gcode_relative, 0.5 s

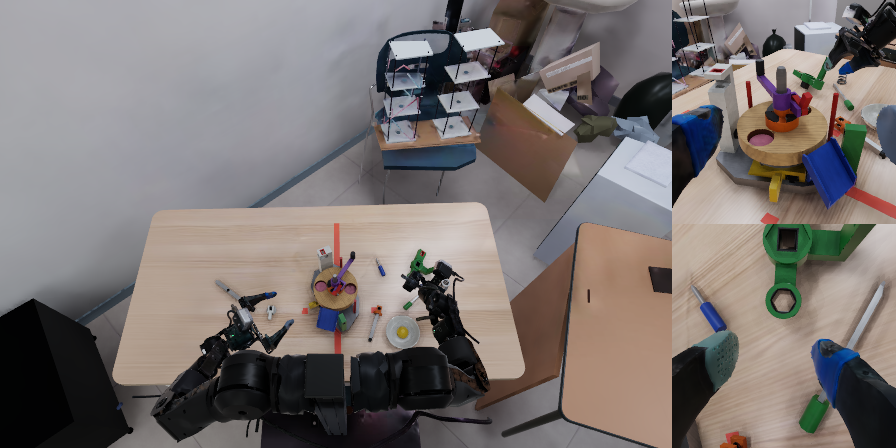R 351 -249 78, 66 11 -75, -37 -81 -45, 45. L 235 138 204, 53 -84 6, -85 -53 -1, 82. Camera -131 -18 1224, 52 1 -86, -2 -100 -2

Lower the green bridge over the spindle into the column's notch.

T1 G91 G1 X9.0 Y-2.9 Z-10.9 A0.2 B2.5 C-1.6 S43.2
T2 G91 G1 X-0.1 Y0.0 Z-0.2 A-0.1 B0.0 C0.1 S83.4
